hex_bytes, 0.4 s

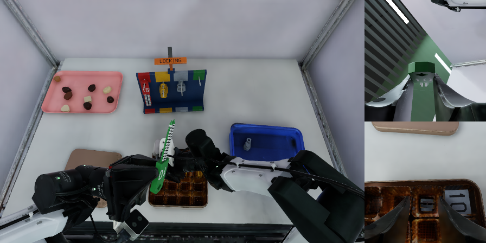R -73 671 207, -92 40 4, 5 2 100, 33. L -43 358 102, 91 -35 -22, 41 68 61, 26. Camera 737, 0 87 49, 100 0 0

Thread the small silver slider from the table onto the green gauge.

7FB8716546746ECA21A43800800800800800800FFF
